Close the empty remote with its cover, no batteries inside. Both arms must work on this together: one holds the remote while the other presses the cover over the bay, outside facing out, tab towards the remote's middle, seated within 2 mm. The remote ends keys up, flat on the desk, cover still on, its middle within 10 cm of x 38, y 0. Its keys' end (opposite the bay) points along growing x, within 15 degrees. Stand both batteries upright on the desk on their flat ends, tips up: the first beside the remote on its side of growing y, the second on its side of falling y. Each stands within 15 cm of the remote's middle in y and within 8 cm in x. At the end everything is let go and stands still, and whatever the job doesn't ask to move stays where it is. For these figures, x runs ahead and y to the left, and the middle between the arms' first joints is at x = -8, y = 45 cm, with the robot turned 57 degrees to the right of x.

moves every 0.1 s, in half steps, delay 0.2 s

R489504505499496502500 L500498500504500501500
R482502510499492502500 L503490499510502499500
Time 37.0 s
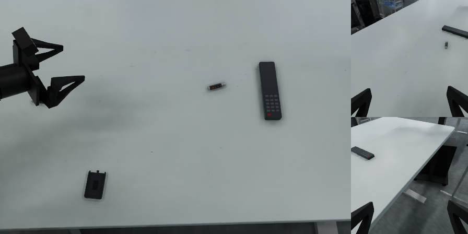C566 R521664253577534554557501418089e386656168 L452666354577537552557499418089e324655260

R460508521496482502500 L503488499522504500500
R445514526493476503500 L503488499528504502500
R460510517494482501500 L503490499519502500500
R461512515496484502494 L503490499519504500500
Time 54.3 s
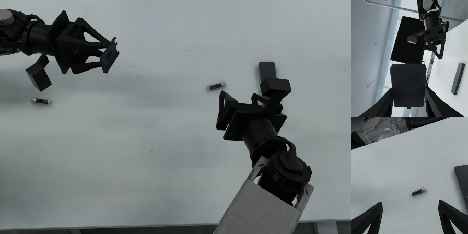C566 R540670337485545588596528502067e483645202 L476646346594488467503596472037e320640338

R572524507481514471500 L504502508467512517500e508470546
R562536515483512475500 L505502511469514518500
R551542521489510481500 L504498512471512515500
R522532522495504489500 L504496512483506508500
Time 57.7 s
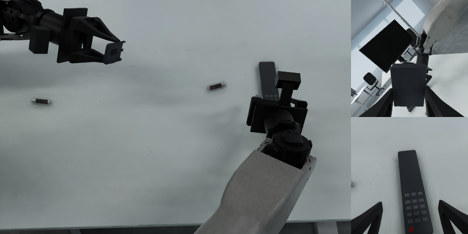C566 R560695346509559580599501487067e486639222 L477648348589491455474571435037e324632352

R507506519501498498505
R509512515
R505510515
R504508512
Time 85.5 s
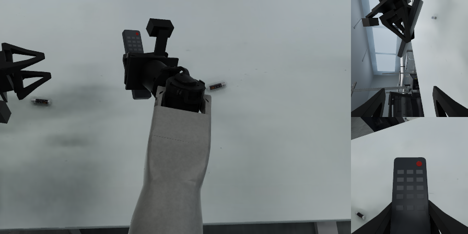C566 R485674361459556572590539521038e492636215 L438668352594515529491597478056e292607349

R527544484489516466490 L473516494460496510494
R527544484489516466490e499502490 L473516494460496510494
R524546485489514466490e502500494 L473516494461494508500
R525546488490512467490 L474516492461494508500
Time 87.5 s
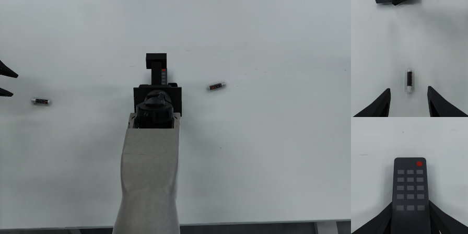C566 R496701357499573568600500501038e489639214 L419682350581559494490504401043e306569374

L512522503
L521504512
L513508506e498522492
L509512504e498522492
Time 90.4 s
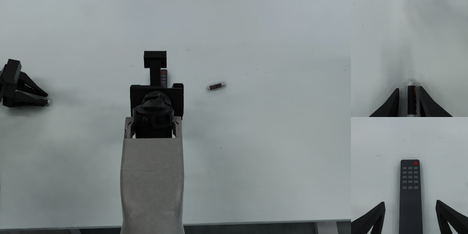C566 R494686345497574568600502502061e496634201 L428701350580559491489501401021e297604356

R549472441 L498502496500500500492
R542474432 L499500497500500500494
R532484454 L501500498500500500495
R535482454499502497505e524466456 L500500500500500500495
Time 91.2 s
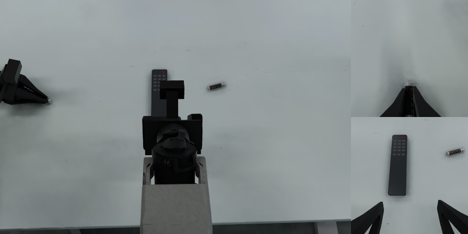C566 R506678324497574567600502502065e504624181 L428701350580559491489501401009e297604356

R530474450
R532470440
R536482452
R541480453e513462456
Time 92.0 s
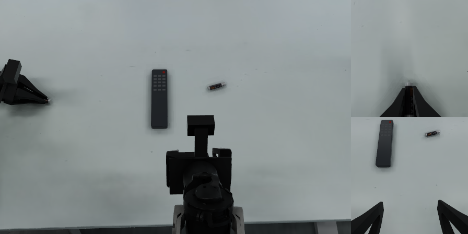C566 R517671305497574567600502502065e507613163 L428701349580559491489501401009e297604356

R522480467501500498505
R518478469
R526482467
R526484474
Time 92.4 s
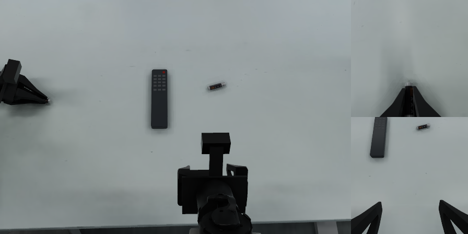C566 R520669298498574567600502501069e507609156 L428701349580559491489501401009e297604356

R518486483
R512486489
R512486489
R515486488
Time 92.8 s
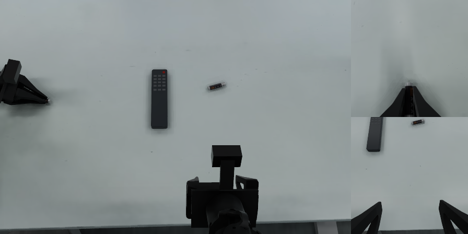C566 R524668293498575567600502501069e507606152 L428701349580559491489501401009e297604356

R515486488
R514486490
R511488495
R508490498
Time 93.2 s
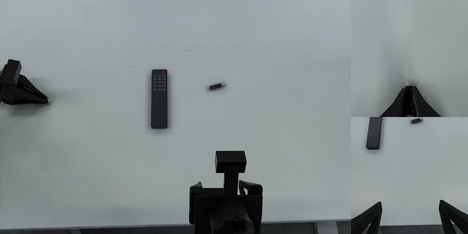C566 R525668291498575567600502500069e506605150 L428701349580559491489501401009e297604356

R506490502
R505490503
R505492503
R504496501
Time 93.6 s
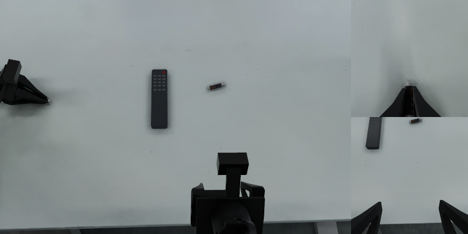C566 R526667291499574567600501500069e506604149 L428701349580559491489501401009e297604356

hold
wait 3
L504488501503504502500
L507474500507508504500
L517454504516514508500
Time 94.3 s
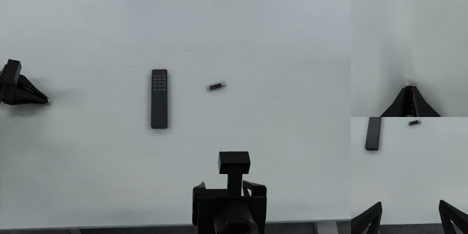C566 R526666291499574567600501500069e507604149 L428701349580559491489501401009e297602357

L527438506522520507500
L538440508526526508500
L540452512529528510500
L541464510529526510500
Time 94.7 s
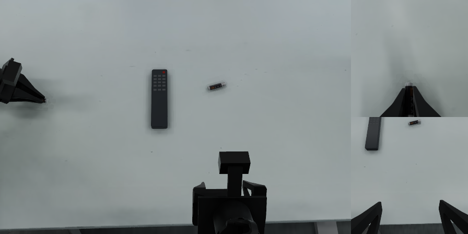C566 R526666291499574567600501500069e507604149 L430693349572569489472514405009e300598362

L539472502528526509500
L541474503528526509500
L544472505528526509500
L546470506528526509500
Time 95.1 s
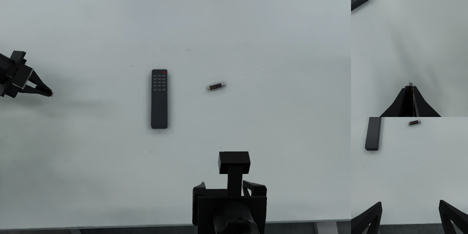C566 R526666291499574567600501500069e507604149 L434691349563577490455526414009e304599364

L546468506526526508500
L546468506526526508500
L546470506529526507500
L548470508529526507500
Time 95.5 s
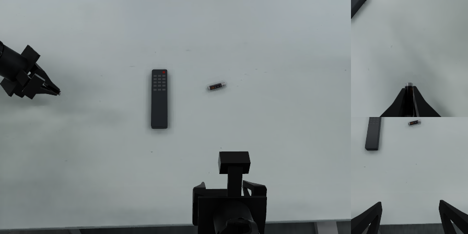C566 R526666291499574567600501500069e507604149 L440688350552585495435536433009e311604366

L547468505526526508500
L548470508528526509500
L548472508529526507500
L549480506528526509500
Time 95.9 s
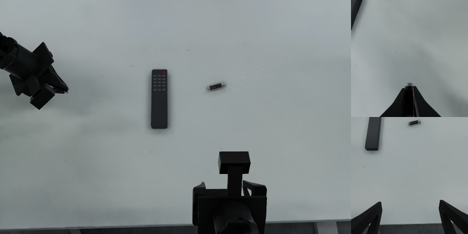C566 R526666291499574567600501500069e507604149 L445686350543590503421540454009e319608368

L547486505528526509500
L549488506528526509500
L546492506528526509500
L546494506528526509500
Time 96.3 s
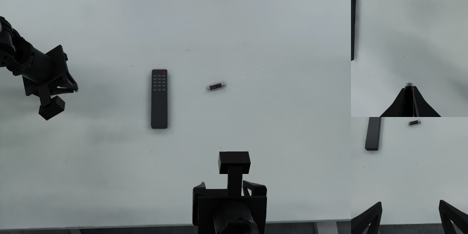C566 R526666291499574567600501500069e507604149 L450686350537592512412539474009e328612370

L544496505527528510500
L544498505527528510500
L544496505527526510500
L543496504527526510500
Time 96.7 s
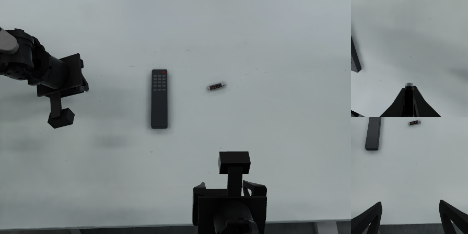C566 R526666291499574567600501500069e507604149 L456687351531592523406533498009e338616371

L544498503527528510500
L543498504527528510500
L540498505528526511500
L541498503527526513500
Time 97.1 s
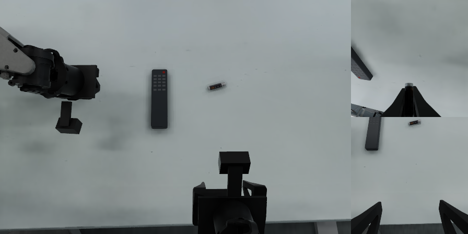C566 R526666291499574567600501500069e507604149 L462689351528589535405522521009e347619371

L541498503527528513500
L541502503527526510500
L537506505525524509500e538518489
L527516503514514507500
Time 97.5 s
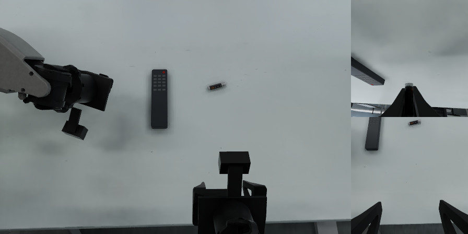C566 R526666291499574567600501500069e507604149 L468690351528584547409507541009e356622370

L516518501507508504500
L507518500503504502500
L506516502503504502500
L507510504
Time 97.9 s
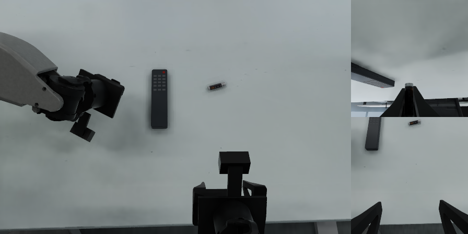C566 R526666291499574567600501500069e507604149 L471693352528581551412501548009e360624368

L506510502
L506510499
L504514501
L503510499
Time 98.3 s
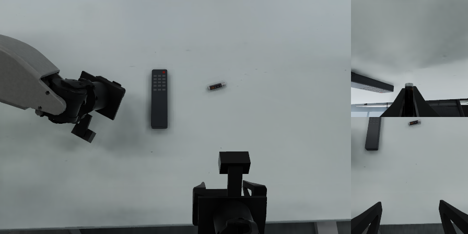C566 R526666291499574567600501500069e507604149 L471696352528581551412500548009e360625368

L504502501
L504496501
L505496503
L506496502
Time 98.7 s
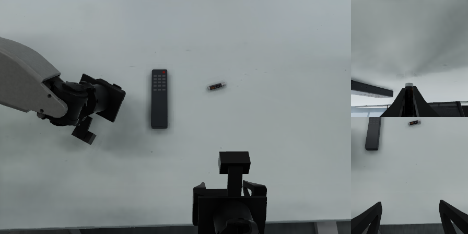C566 R526666291499574567600501500069e507604149 L471698352528581551413500549009e361625367

L504496501
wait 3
L500504500
L500508500
L500510500
L500512500
L500512500
L498514499
L498514499
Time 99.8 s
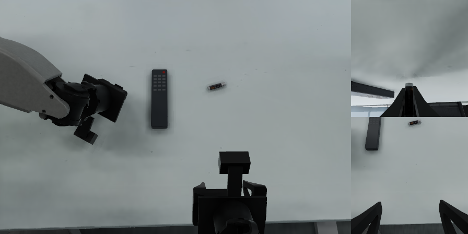C566 R526666291499574567600501500069e507604149 L472699352528581551413500549009e361626367

L498514499
L498512499
L500500500
L500500500500500500500
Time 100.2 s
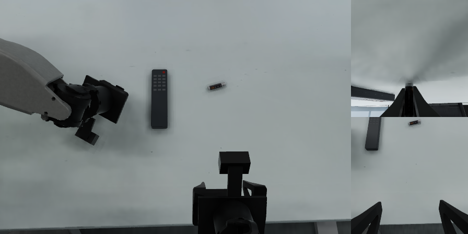C566 R526666291499574567600501500069e507604149 L473700353529580552413500549009e361626366

hold
hold
L498502499500500500529
L498502499500500500529
L498502499500500500520
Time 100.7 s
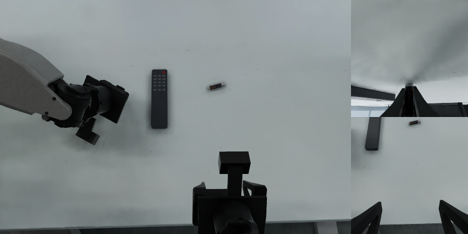C566 R526666291499574567600501500069e507604149 L473700353529581552413500549026e361626366

hold
L498490499
L496480495
L492458487
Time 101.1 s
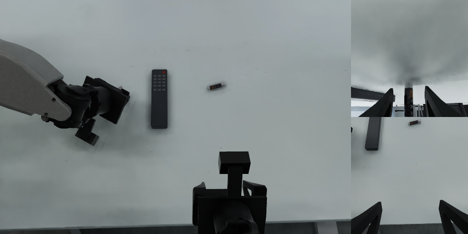C566 R526666291499574567600501500069e507604149 L473700352529581552413500549037e361626367

L488440482
L490430482498498499500
L495428485
L504446491492490494500
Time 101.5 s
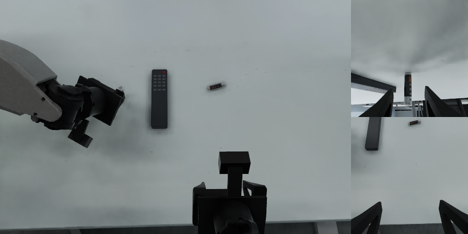C566 R526666291499574567600501500069e507604149 L470691348528581551413500549037e360625368

L512464496484484492500
L521482504476478489500
L526496508474476488500
L528502511474474488500
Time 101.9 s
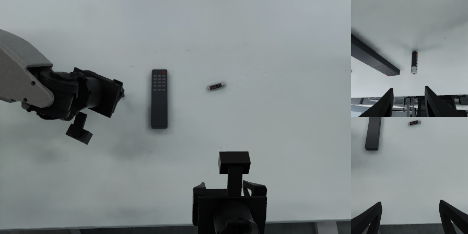C566 R526666291499574567600501500069e507604149 L473682347528584545409509540037e360623369

L527508506472474489500
L527506503472474489500
L527504506473474487500
L529504507473474487500
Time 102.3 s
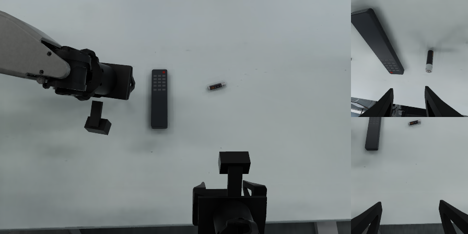C566 R526666291499574567600501500069e507604149 L479682350529589534405524519037e361625368

L527506506472474489500
L527506506472472489500
L528506504473472487500
L527506503472474489500
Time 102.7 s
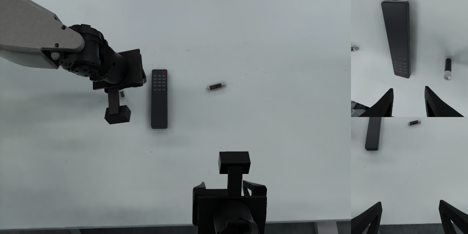C566 R526666291499574567600501500069e507604149 L485681352533592522406535495037e362628365

L527508503472474489500
L528508504472474489500
L529506503472474489500
L528508502472474489500
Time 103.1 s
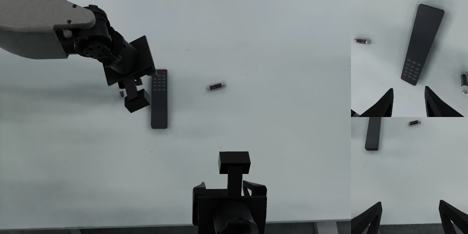C566 R526666291499574567600501500069e507604149 L493681354539591510415540467037e363633360

L529506503473474487500
L528508502472474489500
L528510502472474489500e512540453
L529508500470474487500e514540449
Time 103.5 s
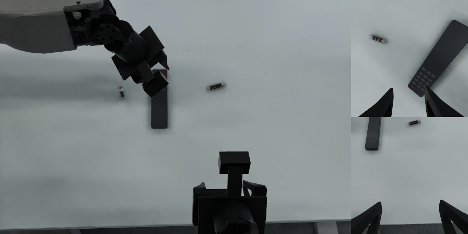C566 R526666291499574567600501500069e507604149 L498680356546589502425540447037e365638355

L531508497470474487500
L529510495469474489500
L530508498470474487500
L531506501470474487500
